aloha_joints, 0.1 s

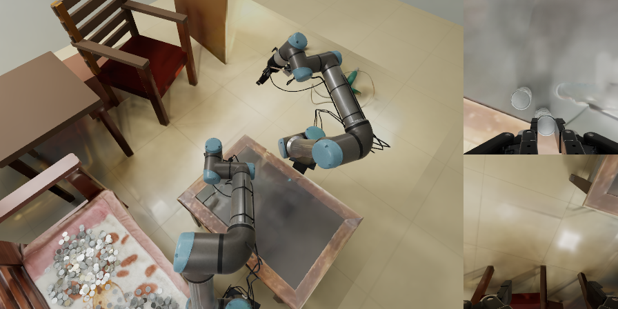R joints 46 -126 111 -96 -70 -42, 380 -533 428, 48 1 -88, -3 100 -1, 88. L joints 25 -66 90 -114 -90 -72, 390 -44 141, 0 0 -100, -12 99 0, 24. Camera 51 436 1373, 23 -44 -87, -89 -46 0
[0.443, -1.144, 1.566, -1.997, -1.570, -1.252, 0.27, 0.796, -2.201, 1.935, -1.675, -1.221, -0.740, 1.00]

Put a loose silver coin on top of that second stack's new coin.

[0.443, -1.144, 1.571, -2.002, -1.570, -1.252, 0.44, 0.796, -2.201, 1.935, -1.675, -1.221, -0.740, 1.00]
